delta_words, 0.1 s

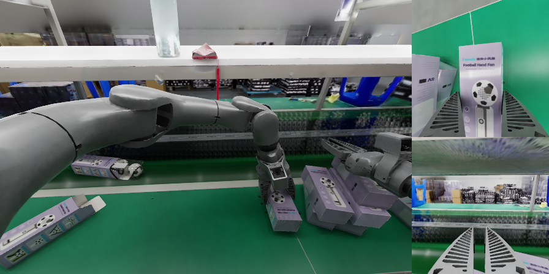R 437 324 495, -12 17 98, 99 0 12, 23. L 270 516 409, 33 94 -5, -94 33 4, 90. Base. Camera 577, 0 52 85, 100 0 0

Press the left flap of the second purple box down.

R right 1 open 1 L right 9 down 5 cw 1 close 12 B500500500
